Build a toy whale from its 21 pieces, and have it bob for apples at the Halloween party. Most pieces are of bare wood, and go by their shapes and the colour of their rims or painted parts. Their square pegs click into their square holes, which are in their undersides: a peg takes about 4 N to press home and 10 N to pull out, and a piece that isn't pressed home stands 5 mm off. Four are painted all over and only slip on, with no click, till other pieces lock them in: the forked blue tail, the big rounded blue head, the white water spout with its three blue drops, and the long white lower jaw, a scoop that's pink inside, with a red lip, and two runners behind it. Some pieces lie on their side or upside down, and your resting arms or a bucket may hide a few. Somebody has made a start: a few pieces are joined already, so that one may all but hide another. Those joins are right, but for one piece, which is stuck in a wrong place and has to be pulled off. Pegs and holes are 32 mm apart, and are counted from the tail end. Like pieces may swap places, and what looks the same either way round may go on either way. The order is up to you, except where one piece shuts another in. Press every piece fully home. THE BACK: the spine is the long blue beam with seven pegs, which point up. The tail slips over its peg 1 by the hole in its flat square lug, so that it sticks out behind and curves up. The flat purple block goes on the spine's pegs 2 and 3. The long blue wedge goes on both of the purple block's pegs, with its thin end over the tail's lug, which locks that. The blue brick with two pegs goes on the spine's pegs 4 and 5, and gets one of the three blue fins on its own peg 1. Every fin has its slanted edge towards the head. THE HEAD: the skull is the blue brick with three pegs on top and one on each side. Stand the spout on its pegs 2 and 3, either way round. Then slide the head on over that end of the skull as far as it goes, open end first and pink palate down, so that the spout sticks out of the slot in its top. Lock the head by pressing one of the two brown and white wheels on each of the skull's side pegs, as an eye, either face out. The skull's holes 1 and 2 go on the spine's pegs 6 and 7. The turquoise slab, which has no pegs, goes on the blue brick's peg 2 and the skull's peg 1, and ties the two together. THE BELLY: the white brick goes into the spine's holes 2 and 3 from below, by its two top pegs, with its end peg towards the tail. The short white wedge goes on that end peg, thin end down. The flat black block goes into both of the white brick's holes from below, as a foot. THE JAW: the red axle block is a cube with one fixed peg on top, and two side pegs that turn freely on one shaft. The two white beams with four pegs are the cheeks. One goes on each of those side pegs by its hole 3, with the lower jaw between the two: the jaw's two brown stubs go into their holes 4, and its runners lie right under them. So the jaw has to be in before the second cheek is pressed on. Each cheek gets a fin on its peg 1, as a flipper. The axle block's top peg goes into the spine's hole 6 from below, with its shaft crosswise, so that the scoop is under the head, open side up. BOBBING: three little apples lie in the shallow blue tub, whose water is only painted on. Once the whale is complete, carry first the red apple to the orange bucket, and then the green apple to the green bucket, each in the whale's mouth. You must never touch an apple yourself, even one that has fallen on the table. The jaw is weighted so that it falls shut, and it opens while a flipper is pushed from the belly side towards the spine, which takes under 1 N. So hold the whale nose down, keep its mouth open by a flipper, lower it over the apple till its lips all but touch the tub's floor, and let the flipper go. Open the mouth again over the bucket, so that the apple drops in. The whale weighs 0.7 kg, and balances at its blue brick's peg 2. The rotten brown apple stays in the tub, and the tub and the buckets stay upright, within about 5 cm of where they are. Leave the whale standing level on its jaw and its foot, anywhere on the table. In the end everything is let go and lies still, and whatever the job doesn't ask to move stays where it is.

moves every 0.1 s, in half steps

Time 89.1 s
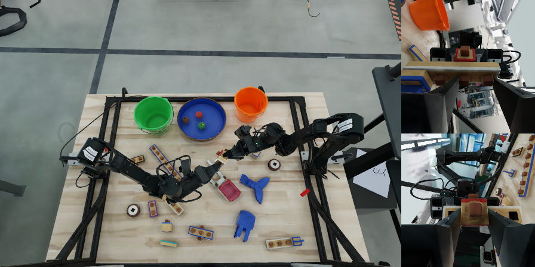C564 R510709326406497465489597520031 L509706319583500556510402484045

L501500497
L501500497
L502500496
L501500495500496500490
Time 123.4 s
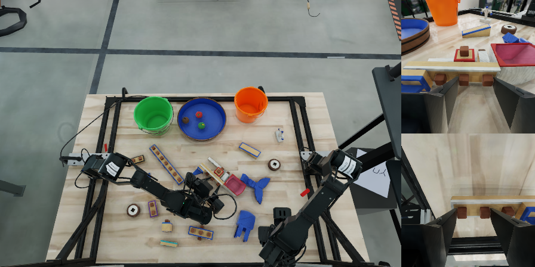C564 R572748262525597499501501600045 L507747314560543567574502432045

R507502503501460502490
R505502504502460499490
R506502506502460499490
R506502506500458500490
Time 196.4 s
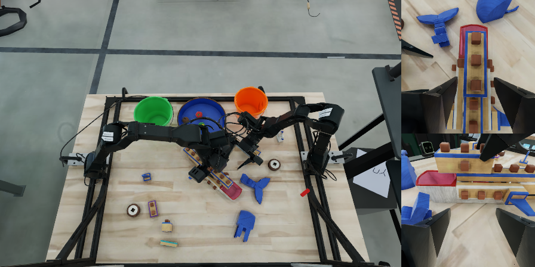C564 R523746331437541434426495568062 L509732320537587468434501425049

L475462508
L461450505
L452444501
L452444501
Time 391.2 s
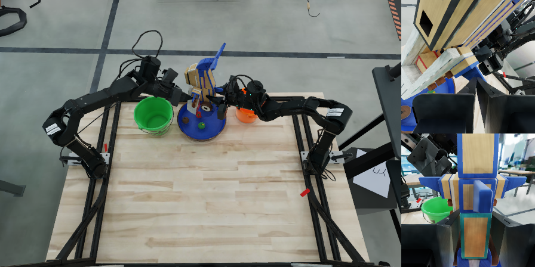C564 R497701396406506532532498595031 L484693382589545500533435431000

R501506502 L521508492499500498500
R500508500 L524508490
R500504500 L516508495
R500510500 L507512500
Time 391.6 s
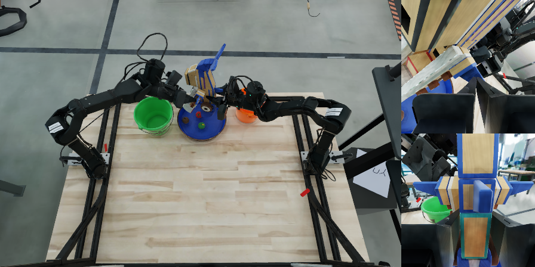C564 R497702396406506532532498595031 L487695381590544500532435432000

R500518500 L502516499
R500520500 L500520500
R500516500 L500518500
R500514500 L500514500
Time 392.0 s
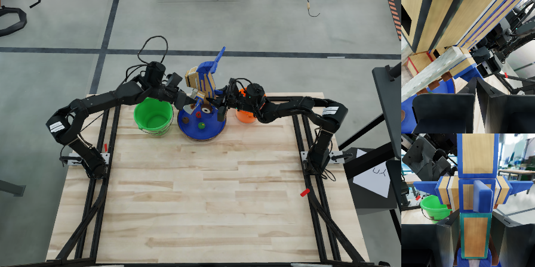C564 R497706396406506532532498595031 L487698381590544500532435432000

R500512500 L502512499
R500512500 L503510501
R500512500 L500512500
R500510500 L500514500
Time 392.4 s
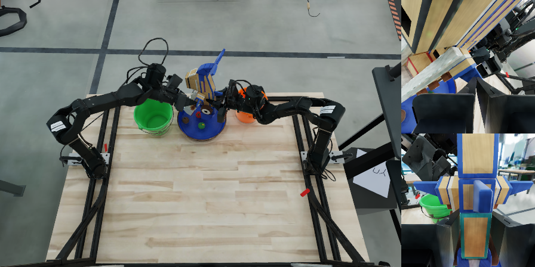C564 R497708396406506532532498595031 L487700381590544500532435432000

R500510500 L500510500
R500508500 L502510499
R500510500 L500510500
R500510500 L503508501
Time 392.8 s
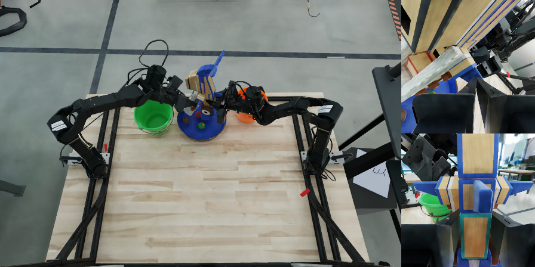C564 R497710396406506532532498595031 L487702381590544500532435432000

R502510499 L502508499
R500508500 L502510499
R500510500 L500510500
R500510500 L500510500
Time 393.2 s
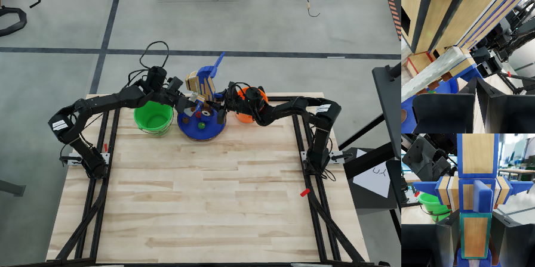C564 R497712396406506532532498595031 L487704381590544500532435431000

R502508499 L500506500
R500508500 L502508499
R499508498 L501506502
R500506500 L500506500
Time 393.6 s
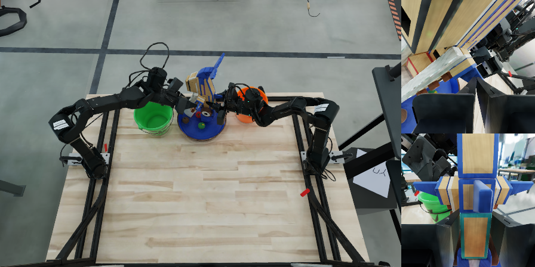C564 R497713396406506532532498595031 L487705382590544500532435432000

hold
hold
hold
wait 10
L489500504
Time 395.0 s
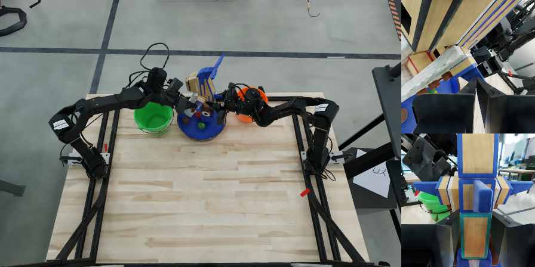C564 R497713396406506532532498595031 L487705381590544500532435432000

L477500509
L471502510
L473502509
L473500509
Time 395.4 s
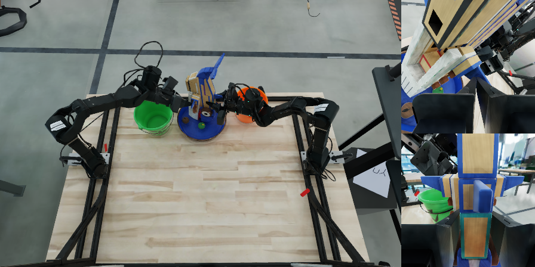C564 R497713396406506532532498595031 L482705384590544501533434432000

L471504510
L471502510
R500500500 L475502508
L478502506
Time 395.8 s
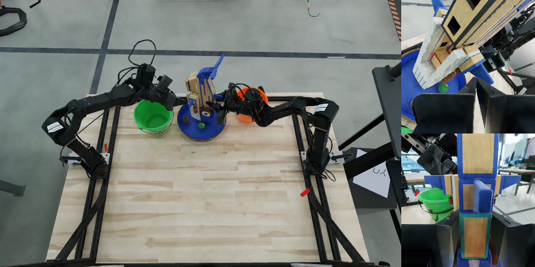C564 R497713396406506532532498595031 L477705385590544500532434432000

L483504506
R500500500 L490500503
R502496499 L496496500
R502462499 L499462498
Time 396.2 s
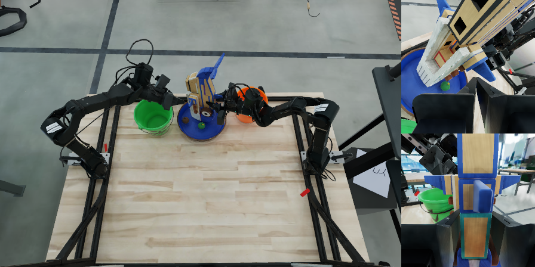C564 R497712396406507532532498595031 L475704386590544500532434432000

R502428499 L499430498
R502410499 L498412497
R502412499 L496416498
R502414499 L497416499
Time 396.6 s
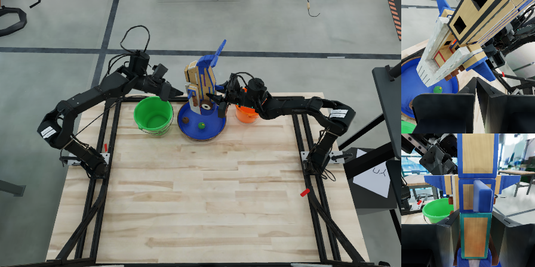C564 R497696396406506532532498595031 L475688386590544500532434432000

R502412499 L499416498
R502412499502502499490 L498414497
R502414499 L499418498
R502446499 L500450500
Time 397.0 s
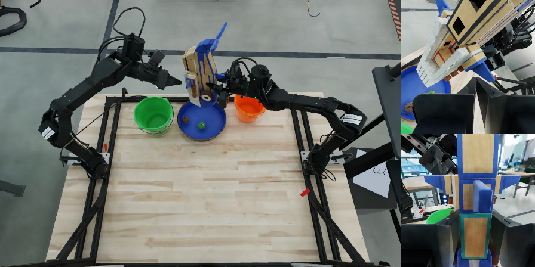C564 R497679395406507533533497594031 L475672386590543500532434432000

R501480497 L500484500
hold
hold
hold
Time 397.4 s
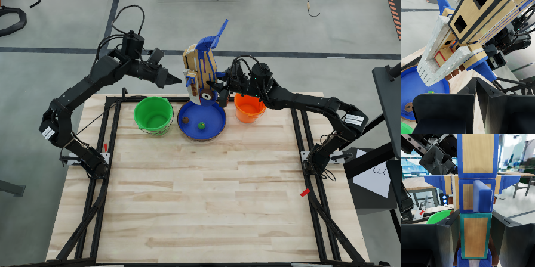C564 R497678395406507533533497594031 L475671386590544500532434432000

hold
R510502505
R537500520
R574504535501500497490
R611502541501500495490
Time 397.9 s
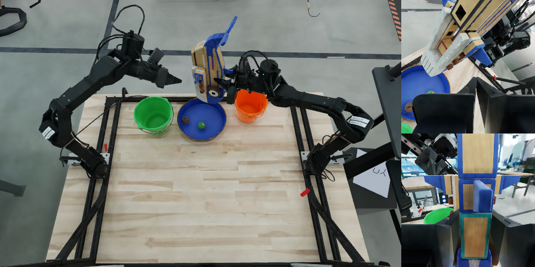C564 R508679400406507533533497594031 L475671386590544500532434432000

R634506536
R648514525500498496490
R650516508
R642516492
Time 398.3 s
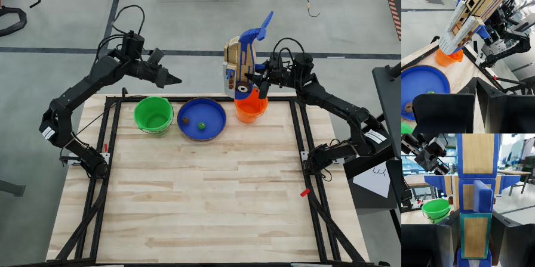C564 R537680405406508533533497594031 L475671386590544500532434432000

R624518477
R599518471
R572516476
R544510483
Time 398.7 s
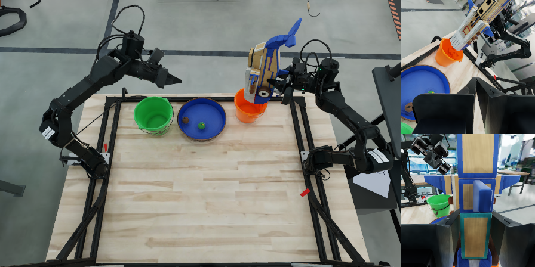C564 R556682400406507533533497595031 L475671386590544500532434432000

R516504492
R502502496
hold
hold
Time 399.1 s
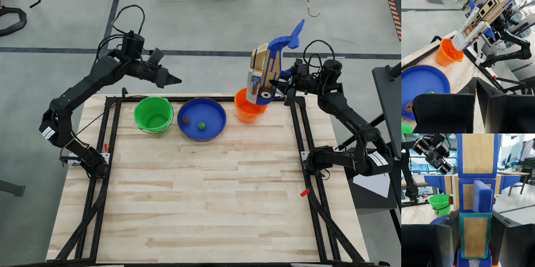C564 R557682399406507532532497595031 L475671386590544500532434432000

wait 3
L505500501
L519498508503500498500
L535496516503498493500
L554496524505496490500
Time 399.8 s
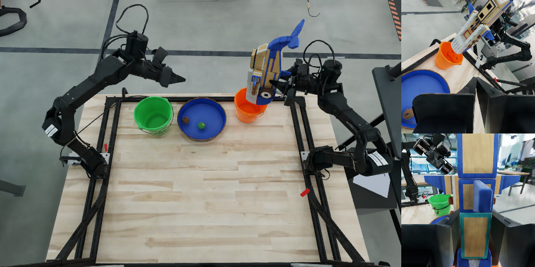C564 R557682399406507532532497595031 L480671388591541501531435431000

L569496529504496488500
L581494530504498484500
L591494527504498479500
L597496521504498476500
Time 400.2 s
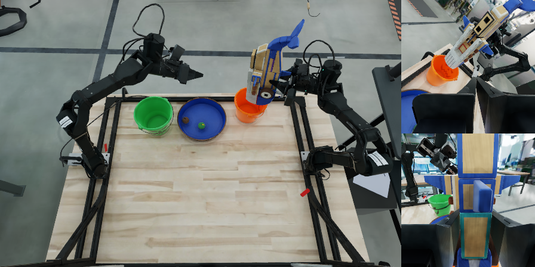C564 R557682399406507532532497595031 L497672393595531504524434429000

L602496514502498476500
L602498506501498474500
L598498500500500472500
L590498490498500473500
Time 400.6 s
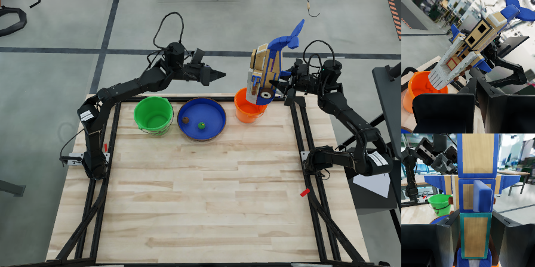C564 R557682399406507532532497595031 L517673394599514504513431429000

L581500484496502474500
L570500481496502474500
L559500478496504477500
L546502479496502481500
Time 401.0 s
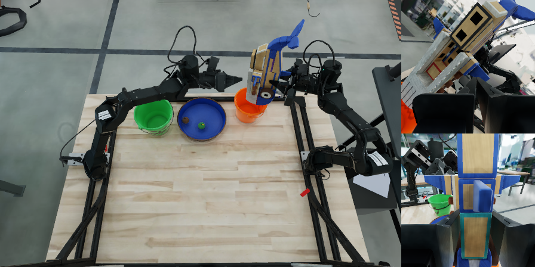C564 R557682399406507532532497595031 L531674390600498503500428431000

L532500483498502485500
L518500491499502491500
L506498499
hold
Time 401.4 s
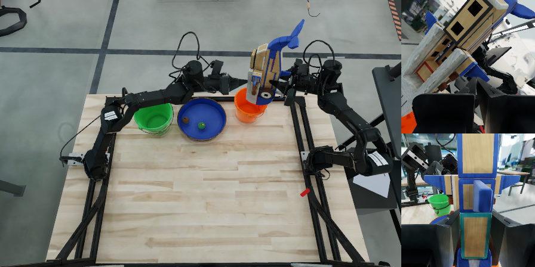C564 R557682399406507532532497595031 L535675388600493502496427431000

hold
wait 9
L510498497
R500500500 L520498498
L524496493
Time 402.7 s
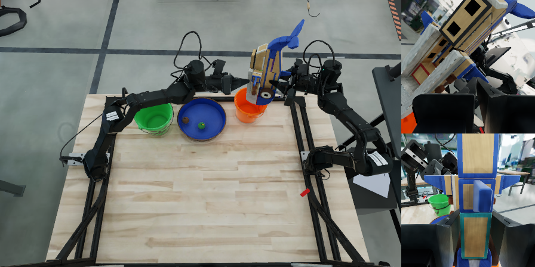C564 R557682399406507532532497595031 L537674388600493502496428431000

L519498493
L517498494
L516498495
L516498495
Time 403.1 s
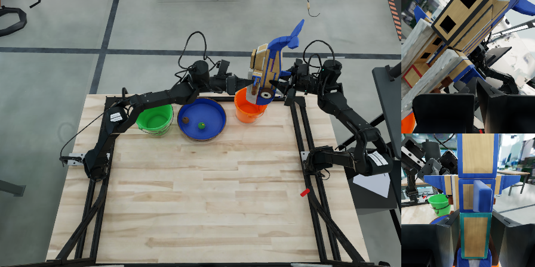C564 R557682399406507532532497595031 L541674387600493502496428431000

L513500494
L513500494
L511500496
L511500496
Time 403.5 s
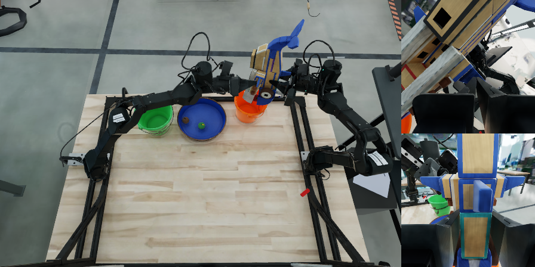C564 R557682399406507532532497595031 L543674386600493502496428431000

L508500498
L506502499
L509500495
L510502497
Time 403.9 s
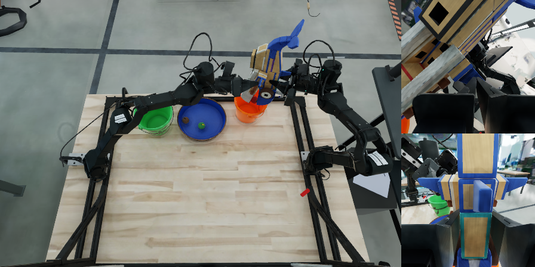C564 R557682399406507532532497595031 L545674386600493502496428431000

L510502497
L510502497
L509502495
L509504495
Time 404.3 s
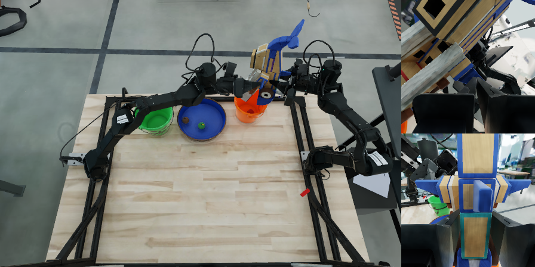C564 R557682399406507532532497595031 L546674385600493502496428431000

L510502497
L511504498
L505500497
hold
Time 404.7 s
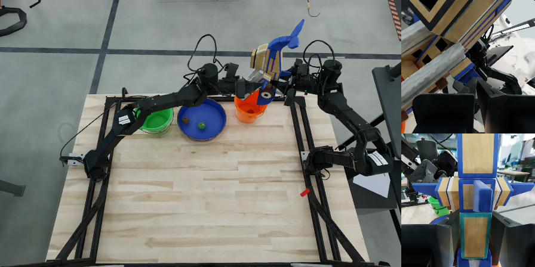C564 R557682399406507532532497595031 L548675385600493502496428431000

hold
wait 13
L489498504
R500500500501498502490 L477498509
L475500508
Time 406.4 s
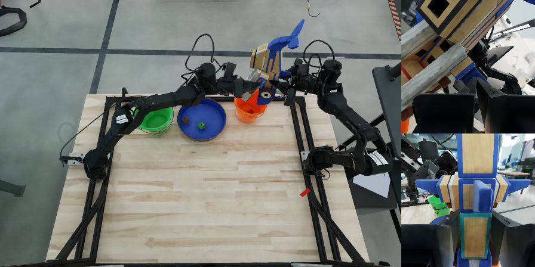C564 R557682399405507532532497595031 L545675386600493503497428431000

L475498508
L476496507499500498500
L486498504
L486498504
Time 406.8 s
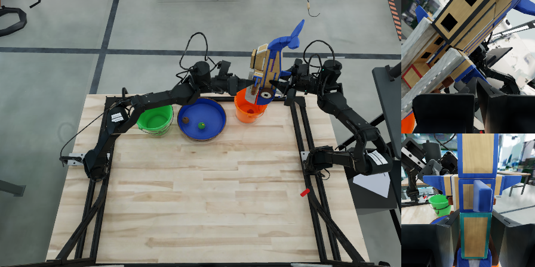C564 R557682399405507532531497595031 L541674387600493503497427431000

L484502505
L484504505
L486502504
L487500506
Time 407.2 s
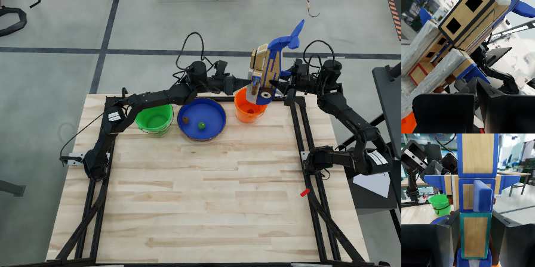C564 R557682399405507532531497595031 L538675388600493503496428431000

L489502504
L489500502
L489500502
L490500503
